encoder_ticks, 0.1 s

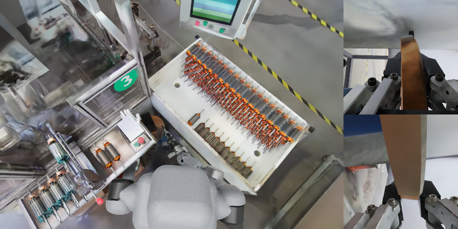R joints -44 88 -43 30 -52 -8 54, 460 123 45, 79 61 -4, 2 3 100, 19. L joints -113 80 150 -37 -92 9 61, 428 304 41, 100 -6 2, -2 1 100, 21. Camera 73 28 1475, 33 2 -94, 9 -100 1
1548,3046,1555,2386,1458,1962,2657,19,760,2959,3752,1626,1000,2151,2738,21

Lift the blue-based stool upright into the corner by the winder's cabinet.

1551,3054,1555,2377,1460,1968,2652,12,749,2958,3752,1636,1001,2147,2749,0
